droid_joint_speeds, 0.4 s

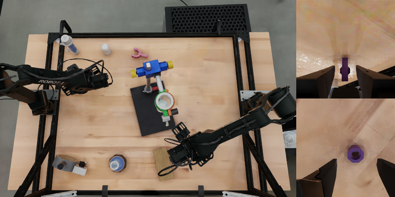R joints 30 109 70 -50 -1 -8, -161 -167 47, 0 0 -100, 79 61 0, 47. L joints 19 93 35 -41 -34 -106, 146 315 23, 49 30 -82, -53 85 -1, 34. Camera -160 -3 949, 21 1 -98, 0 -100 -1

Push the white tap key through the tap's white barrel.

[0.00, 0.04, -0.05, 0.08, 0.00, 0.00, 0.40, 0.01, 0.00, -0.01, 0.02, 0.00, 0.01, 0.57]
